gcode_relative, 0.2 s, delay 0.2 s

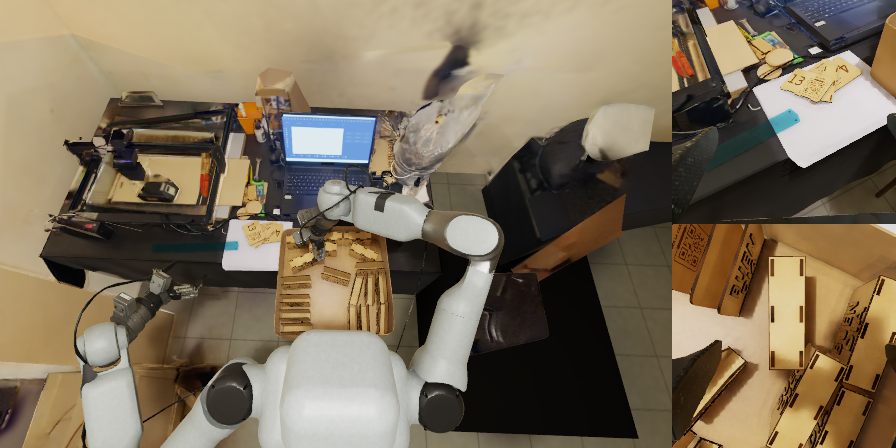R 401 106 141, -14 29 -95, 90 44 0, 100. L 308 446 208, 76 -32 -56, -39 -92 -1, 100. Camera 71 13 1158, 39 0 -92, 3 -100 2

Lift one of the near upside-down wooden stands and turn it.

T1 G91 G1 X0.3 Y-0.7 Z0.2
